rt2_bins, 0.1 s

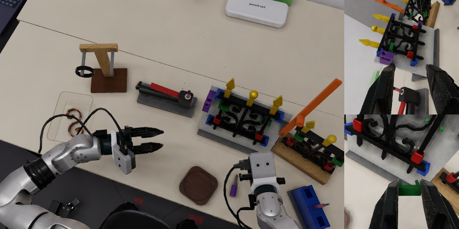R 319 -173 131, 80 23 -55, 40 -89 21, 24. L 274 69 174, 45 -88 -13, -54 -16 -82, 36. Camera 75 -34 922, 34 12 -93, 32 -95 0

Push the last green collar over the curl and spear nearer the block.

0 135 128 135 139 111 110 213 128 128 128 128 128 128 143
